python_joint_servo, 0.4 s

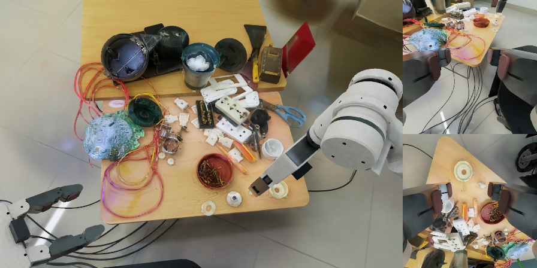R joints 131 -66 35 93 45 -99 18, 439 -374 63, 1 0 -100, -52 86 -1, 101. L joints -73 -47 148 -109 1 8 -11, 389 109 63, 39 -74 -55, -88 -47 0, 102. Torso joints 24. Base. Camera 235 -68 813, 42 -15 -90, -11 -99 12
right.servo_j([2.281, -1.160, 0.615, 1.621, 0.786, -1.729, 0.313])
right.gripper.move(0.101)
left.servo_j([-1.282, -0.826, 2.579, -1.899, 0.019, 0.131, -0.186])
left.gripper.move(0.102)
torso.move(0.024)
base.move(0.000, 0.000, 0.000)

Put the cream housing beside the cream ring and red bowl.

right.servo_j([2.256, -1.093, 0.626, 1.625, 0.806, -1.687, 0.208])
